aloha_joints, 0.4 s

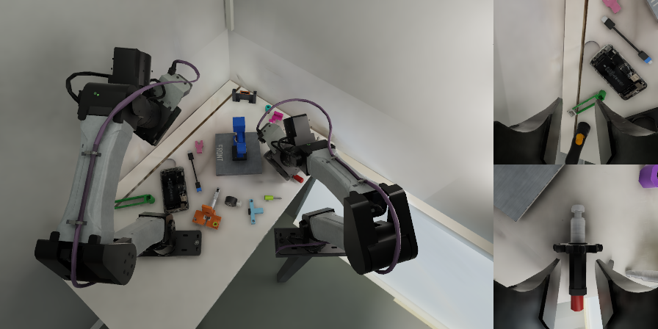R joints 14 64 28 -25 -8 -32, 223 -144 33, 44 25 -87, 71 -69 16, 38. L joints -6 62 76 -74 0 34, 216 204 244, 50 -5 -86, -56 -78 -28, 36. Camera -192 -8 837, 47 -2 -88, -2 -100 1
[-0.100, 1.078, 1.321, -1.286, -0.001, 0.593, 0.41, 0.252, 1.115, 0.492, -0.434, -0.131, -0.556, 0.43]

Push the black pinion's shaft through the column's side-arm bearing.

[-0.100, 1.078, 1.321, -1.286, -0.001, 0.593, 0.40, 0.252, 1.148, 0.486, -0.405, -0.131, -0.558, 0.44]
